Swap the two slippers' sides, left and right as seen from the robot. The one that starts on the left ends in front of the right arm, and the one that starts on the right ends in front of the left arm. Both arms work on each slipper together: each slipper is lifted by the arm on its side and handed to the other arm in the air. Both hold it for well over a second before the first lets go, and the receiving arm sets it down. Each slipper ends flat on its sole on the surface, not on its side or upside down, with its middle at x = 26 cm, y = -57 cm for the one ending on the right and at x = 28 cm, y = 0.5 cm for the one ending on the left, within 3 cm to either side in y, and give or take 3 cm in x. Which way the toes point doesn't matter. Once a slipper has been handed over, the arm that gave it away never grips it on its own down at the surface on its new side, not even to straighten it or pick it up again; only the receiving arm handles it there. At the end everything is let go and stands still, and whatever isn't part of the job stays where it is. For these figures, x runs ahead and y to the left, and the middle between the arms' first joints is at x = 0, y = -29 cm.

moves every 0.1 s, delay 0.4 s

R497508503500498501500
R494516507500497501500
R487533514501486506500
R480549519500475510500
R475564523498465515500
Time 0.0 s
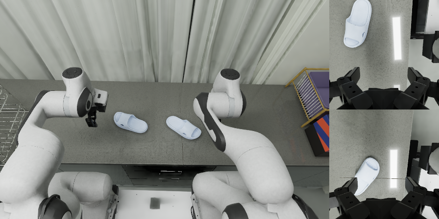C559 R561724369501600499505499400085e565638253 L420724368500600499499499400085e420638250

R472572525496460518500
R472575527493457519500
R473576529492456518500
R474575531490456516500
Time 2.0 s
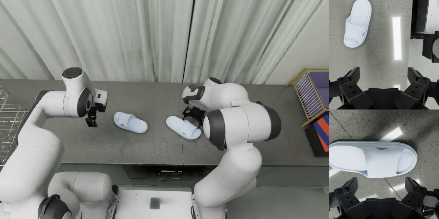C559 R543776387473592473585510448085e559636317 L420724368500600499499499400085e420638250

hold
R501501499
R501501499
R501501499
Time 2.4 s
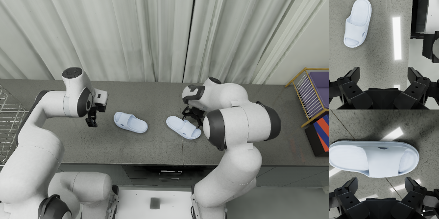C559 R542776387472592473585510448085e559636317 L420724368500600499499499400085e420638250

R501501499
R501501499
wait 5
R499508498
R498517496
R496523494
R494527493
R493526493500499501500
R493525494501499503500
R495521495503499506500
R498518496504499509500
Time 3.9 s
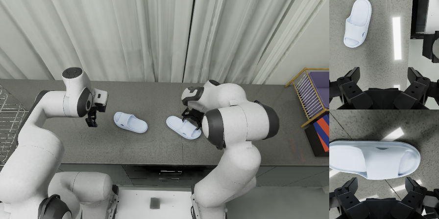C559 R542780385472592474585511448085e558637319 L420724368500600499499499400085e420638250

R500512498505500510500
R501507500505500510500
R501502501503500506500
R499499502502500503500
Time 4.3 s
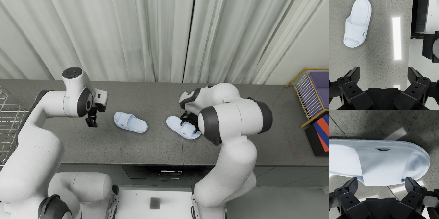C559 R539787383467592476584517449085e556639323 L420724368500600499499499400085e420638250

R497498502
R496498502
R497498501
R498498501
